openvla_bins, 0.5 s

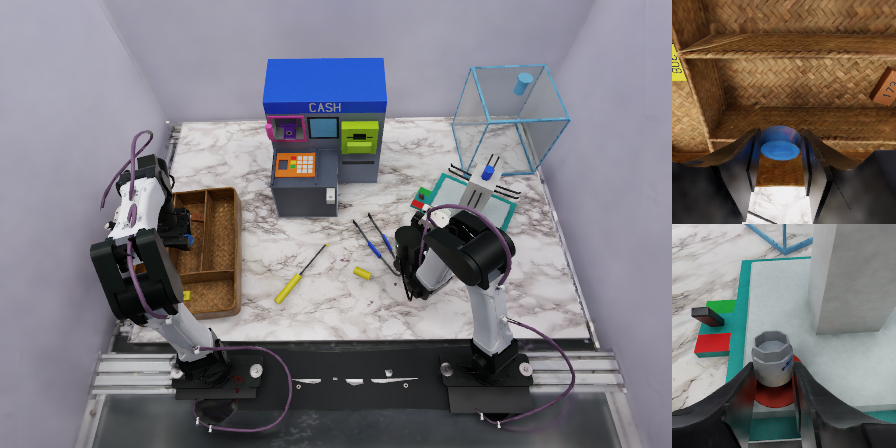R 260 -8 1074, 54 -69 49, 84 47 -27, 27. L -378 40 992, -24 50 83, -12 -86 49, 31. Camera 979, -1 -49 -87

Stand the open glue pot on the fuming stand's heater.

128 127 128 129 128 129 125 128 128 128 128 128 128 0
